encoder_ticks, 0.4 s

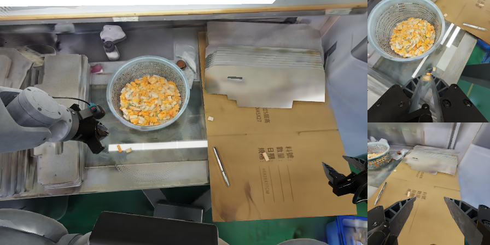R joints 45 65 -31 -123 9 39 69, 254 -407 170, 66 26 -71, 38 -93 1, 59. L joints 111 51 -75 -137 -98 10 -4, 272 220 152, 22 -26 -94, -75 -66 0, 15. Camera 95 -22 824, 33 4 -94, 11 -99 0
2557,2788,1694,650,2153,2490,2831,59,3308,2627,1196,485,932,2159,2003,15

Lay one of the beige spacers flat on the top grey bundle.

2557,2788,1694,650,2153,2490,2831,60,3208,2613,1496,552,1129,2020,1890,0
